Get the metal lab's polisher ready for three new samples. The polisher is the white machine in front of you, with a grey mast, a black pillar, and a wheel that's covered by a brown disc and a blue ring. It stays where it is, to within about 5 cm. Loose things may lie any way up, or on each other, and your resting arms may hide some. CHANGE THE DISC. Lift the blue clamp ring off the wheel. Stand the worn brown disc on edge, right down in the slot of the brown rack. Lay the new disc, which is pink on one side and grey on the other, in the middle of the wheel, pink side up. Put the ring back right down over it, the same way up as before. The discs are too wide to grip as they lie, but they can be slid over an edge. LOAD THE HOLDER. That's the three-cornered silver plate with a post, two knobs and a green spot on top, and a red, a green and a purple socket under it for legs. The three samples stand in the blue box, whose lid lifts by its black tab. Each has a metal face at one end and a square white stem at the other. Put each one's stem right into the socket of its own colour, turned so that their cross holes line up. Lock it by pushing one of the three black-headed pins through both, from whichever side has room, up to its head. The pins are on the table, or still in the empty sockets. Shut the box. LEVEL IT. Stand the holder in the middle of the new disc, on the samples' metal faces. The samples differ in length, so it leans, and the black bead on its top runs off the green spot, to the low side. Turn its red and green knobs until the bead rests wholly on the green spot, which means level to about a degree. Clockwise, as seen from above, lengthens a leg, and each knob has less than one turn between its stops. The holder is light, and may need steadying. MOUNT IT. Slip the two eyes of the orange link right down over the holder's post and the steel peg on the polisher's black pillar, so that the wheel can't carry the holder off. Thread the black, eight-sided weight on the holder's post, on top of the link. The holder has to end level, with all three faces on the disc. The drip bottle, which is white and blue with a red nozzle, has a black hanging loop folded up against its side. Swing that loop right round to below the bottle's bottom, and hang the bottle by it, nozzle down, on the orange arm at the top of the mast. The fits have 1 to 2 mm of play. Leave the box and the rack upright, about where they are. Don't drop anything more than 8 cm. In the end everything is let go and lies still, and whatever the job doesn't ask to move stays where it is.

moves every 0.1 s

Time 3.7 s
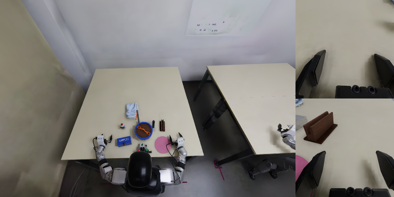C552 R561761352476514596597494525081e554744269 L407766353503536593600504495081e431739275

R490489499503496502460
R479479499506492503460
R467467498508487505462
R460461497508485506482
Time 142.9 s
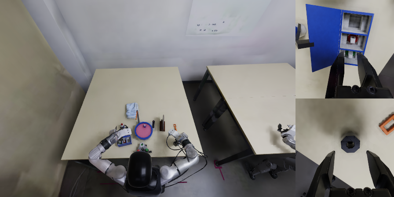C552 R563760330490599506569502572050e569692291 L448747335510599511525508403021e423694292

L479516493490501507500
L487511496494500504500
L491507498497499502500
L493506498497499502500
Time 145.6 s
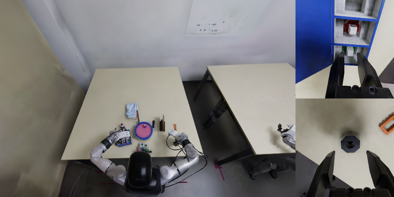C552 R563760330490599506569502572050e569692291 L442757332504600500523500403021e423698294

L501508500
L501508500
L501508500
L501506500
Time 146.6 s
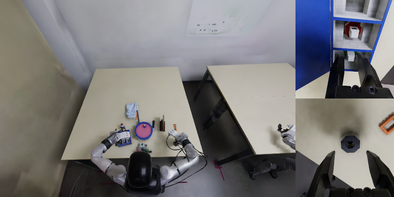C552 R563760330490599506569502572050e569692291 L442761333504600501523500403021e423699294

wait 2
L502500500
L503500500
L503500500
L502500500
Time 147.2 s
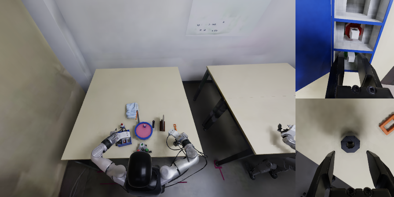C552 R563760330490599506569502572050e569692291 L442761333504600501524500403021e423699295

L502500499
L502500499
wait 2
L501500500500500499478
L501500500500500499478
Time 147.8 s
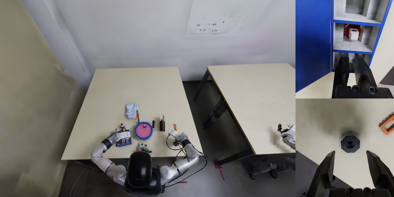C552 R563760330490599506569502572050e569692291 L442761333505600501524499403011e423699295

L500499500500500500490
L500499500500500500490
L500499499500500500490
hold
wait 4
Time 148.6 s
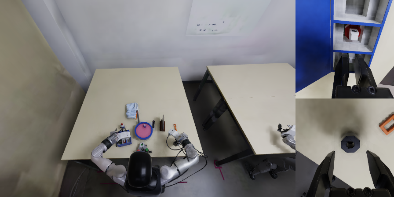C552 R563760330490599506569502572050e569692291 L442761333505600501524500403011e423699295

L499498501
L500491501
L499483501
L500472501
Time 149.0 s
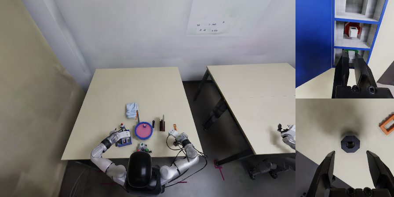C552 R563760330490599506569502572050e569692291 L442758332505600500524499403011e423698294

L501466501
L514461501502504500490
L527460501503507499490
L541460499504511499490
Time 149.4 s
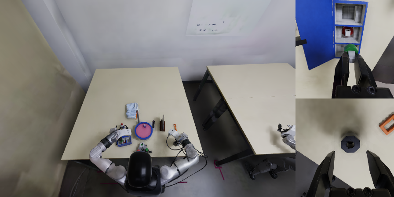C552 R563760330490599506569502572050e569692291 L448744333507600502519501402011e425693295

L547462498504513500490
L553466501503514501490
L555471504502513501490
L554479511501510501490
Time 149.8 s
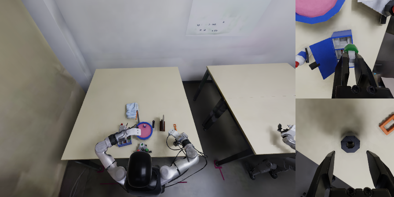C552 R563760330490599506569502572050e569692291 L468734333506600503499503400011e434688303

L552485517500507501490
L548498527497504500490
L543508535496501499490
L527517531497498499490
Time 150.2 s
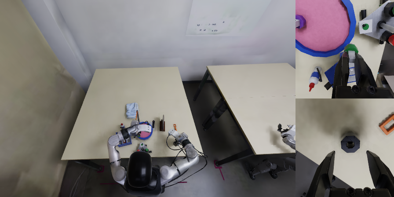C552 R563760330490599506569502572050e569692291 L486735340507600497492497400011e450688312

L512522523498497499490e523510508
L500514513500497500490e508504502
L500506506
L499499504
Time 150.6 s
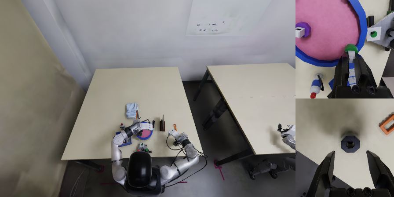C552 R563760330490599506569502572050e569692291 L487740344507600495494495400011e455691314

L500498503
L500498503
L500498503
L500498503
L500498503
L500498502
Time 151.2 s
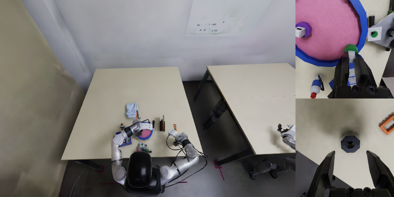C552 R563760330490599506569502572050e569692291 L487740344507600495494495400011e455691314

L500498502
L500498502
L500498502
L500498502
L500498502
L500498502
L500498502
L500498502
L500498502
L500498502
L500497502
L500498502
L500498501
L500498501
L501498501
L500498501
L500500502502500500490
L500503502503499500490
L500506502504499500490
L500507501504499500490
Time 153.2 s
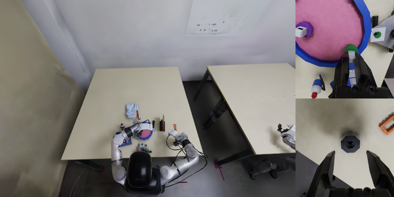C552 R563760330490599506569502572050e569692291 L487741345506600499495499400011e455691314

L500505501
L500503501
L500503501
L500504500
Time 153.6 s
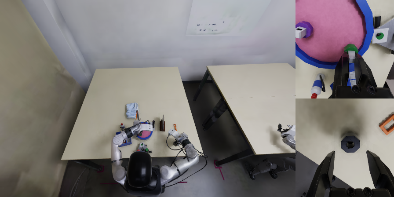C552 R563760330490599506569502572050e569692291 L487743345506600500495501400011e454692314

L500503500
hold
hold
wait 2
L500500500501500500514
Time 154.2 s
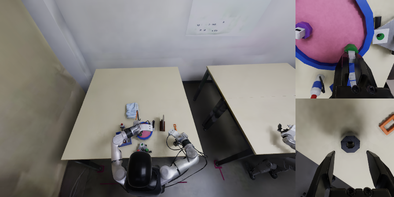C552 R563760330490599506569502572050e569692291 L487744345506600500495501400011e454692314

L500500500501500500514
L500500500500500500511
hold
hold
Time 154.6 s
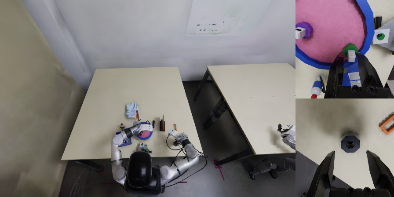C552 R563760330490599506569502572050e569692291 L487744345506600501495501400023e454692314

hold
hold
hold
hold
L500497500
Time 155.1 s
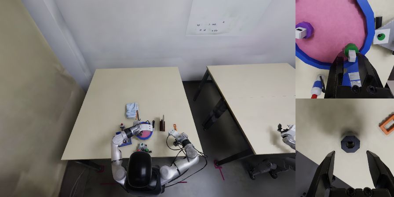C552 R563760330490599506569502572050e569692291 L487743345507600501495501400023e454692314

L500493500
L498483497497500497500
L495475494495500494500
L486477488490500484500
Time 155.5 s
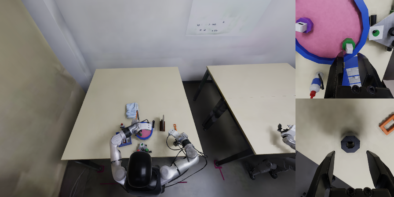C552 R563760330490599506569502572050e569692291 L485739344511599496496497400023e451691312

L480484483487501476500
L478491482487503470500
L482494482489505467500
L489495489495505464500
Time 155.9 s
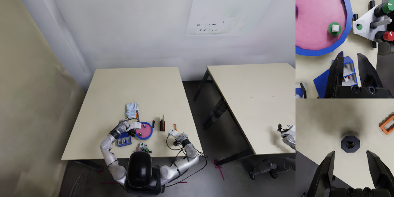C552 R563760330490599506569502572050e569692291 L475737338543588481494482402023e436695307

L493495496500503462500e474520483
L504495504505501462500e484521488
L510495511508498462500
L516495514508496467500
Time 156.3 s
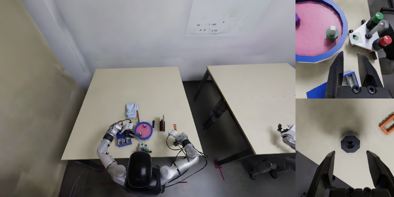C552 R563760330490599506569502572050e569692291 L475739338576563483488488401023e430704302

L518491517509495471500
L516490515507495480500
L512492512505495486500
L507493508504497492500
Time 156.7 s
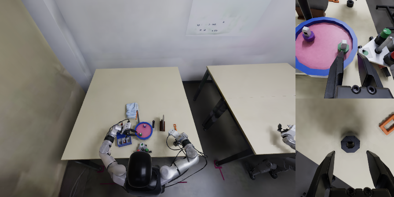C552 R563760330490599506569502572050e569692291 L480738343588546492492497400023e431710303

L505495504502498494500
L505496504502498495500
L506496504501498494500
L505496503501499495500
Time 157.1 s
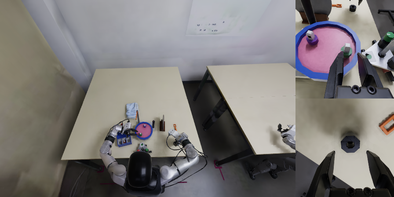C552 R563760330490599506569502572050e569692291 L481738344590542494494499400023e431711303

L503496502501499497500
L501496501
L502497500
L501497500
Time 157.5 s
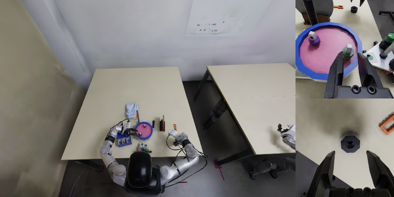C552 R563760330490599506569502572050e569692291 L481738345591542495495500400023e432711303

L501497500
L501497500
L501497500
L501497500
L501497499
L501497499
L501497500
L501497500
L501498500
L501498500
L501497500
L501498500
L501498500
L501498500
L501498500
L501497500
L501498500
L501498500
L501497500
L501497500
L505501500
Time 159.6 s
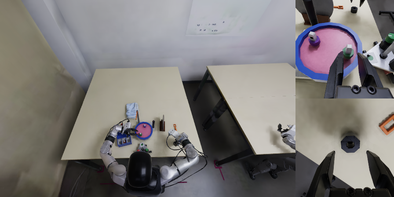C552 R563760330490599506569502572050e569692291 L481737345591541496495500400023e432711303

L509505500500499499500
L511507499
L511508498500499500500
L510508498
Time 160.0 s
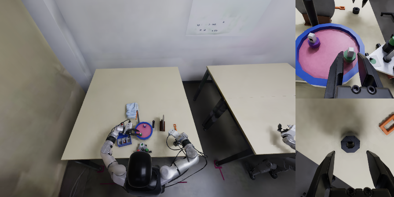C552 R563760330490599506569502572050e569692291 L484739345591541498497500400023e432712303

L507506498
L507506498500499500500
L507506498
L508506498
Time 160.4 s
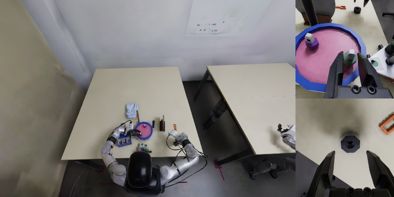C552 R563760330490599506569502572050e569692291 L487741345591541499499500400023e432713303

L506505498
L504504498
L502502498
L502501498
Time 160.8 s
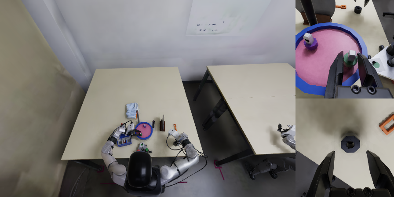C552 R563760330490599506569502572050e569692291 L487742345591541499499500400023e433714303

L502501498
L501501498
L501500498
L501500498
L502500498
L502500498
L502500498
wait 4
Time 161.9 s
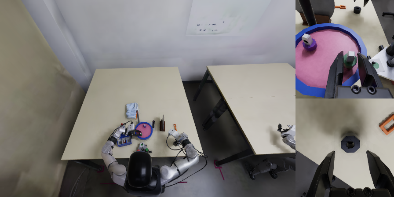C552 R563760330490599506569502572050e569692291 L488742344591541499498500400023e433714303

hold
hold
L499500500500500500476
L499500500500500500476
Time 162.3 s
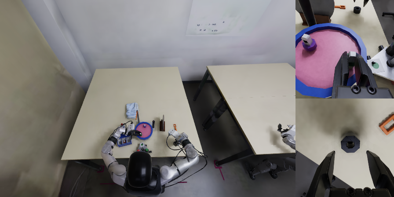C552 R563760330490599506569502572050e569692291 L488742344591541499498500400011e433714303

L499500500500500500489
L499500500500500500489
L500500500500499500489
hold
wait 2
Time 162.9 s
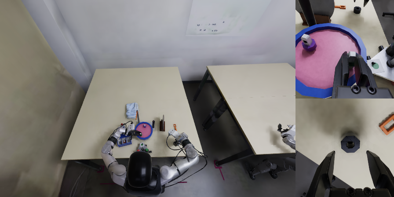C552 R563760330490599506569502572050e569692291 L488742344591541499499500400011e433714303

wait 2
L499499501
L499498500
L501492501500496500490
L502486502500491500490
L508486504501480499490
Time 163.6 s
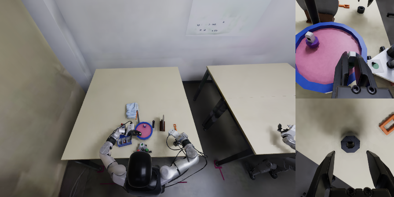C552 R563760330490599506569502572050e569692291 L487741345590543507508500400011e430712301

L514487505502471498490
L517490504502465497490
L518492503501463497490
L517492503501462497490
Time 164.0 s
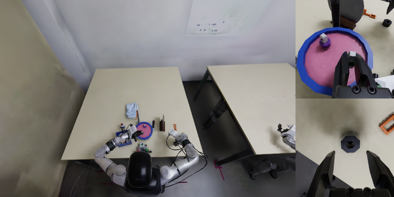C552 R563760330490599506569502572050e569692291 L492739348579541545548502413011e425710297

L515493503501462498490
L513494504502461499490
L512494503502461499490
L510495503502461499490e537532522
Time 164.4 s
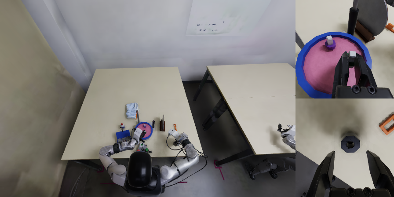C552 R563760330490599506569502572050e569692291 L497737349555539574579503439011e429715300

L507495504502462499490e547533521
L503501505502471500490
L498509505502480501490
L495509505502489501490
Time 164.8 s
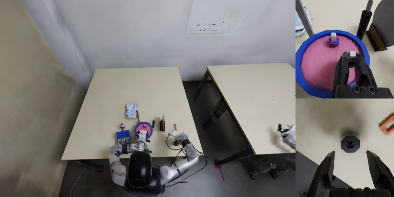C552 R563760330490599506569502572050e569692291 L499738350526539588596503471011e443724305

L499503502502496500490
L500498501
L502498500
L502498500
L502498500
L502498500
L502498500
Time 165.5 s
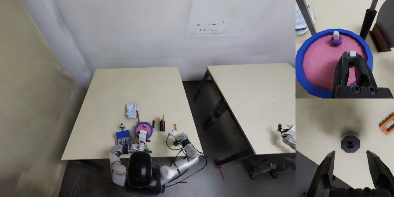C552 R563760330490599506569502572050e569692291 L499740350522538590597504475011e444725305

L502498500
L502498499
L502498499
L502499499
L502499499
L502498499
L502498499
L502498499
L502498499
L502499499
L502498500
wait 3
L501503500498500497490
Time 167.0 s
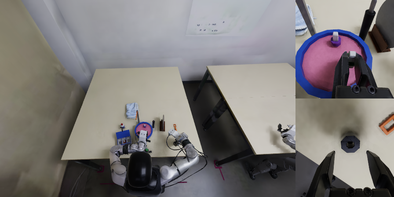C552 R563760330490599506569502572050e569692291 L499739350522538590597504475011e444726305

L501506500497500496490
L500507500496500495490
L500506501497500496490
L500505501
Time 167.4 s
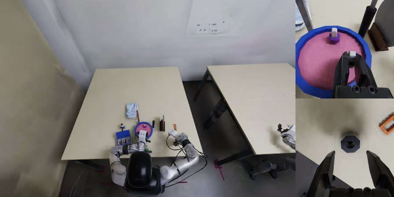C552 R563760330490599506569502572050e569692291 L499741350524540588597499474011e443727304

L499505501
L499503500
hold
hold
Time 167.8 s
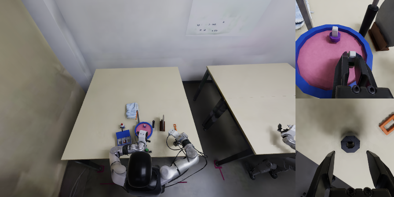C552 R563760330490599506569502572050e569692291 L499742350524540588597498475011e443727304

hold
L500501500500500501514
L500501500500500501512
L500501500500500500509
hold
